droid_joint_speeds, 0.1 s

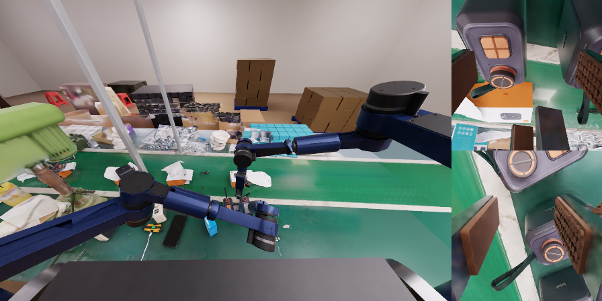R joints 1 78 -76 -86 -74 5, 420 -79 145, 0 -1 -100, -96 28 0, 39. L joints 5 123 -51 -53 84 65, 366 -95 118, 50 8 -86, -16 99 0, 66. Torso joints 119. Base. Camera 19 1 760, 79 -1 -62, -1 -100 0

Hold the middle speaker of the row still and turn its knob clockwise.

[0.00, 0.00, 0.00, 0.00, 0.00, 0.00, 0.46, 0.00, 0.00, 0.00, 0.00, 0.00, 0.00, 0.11, 0.000, -0.003, 0.051, 0.00]
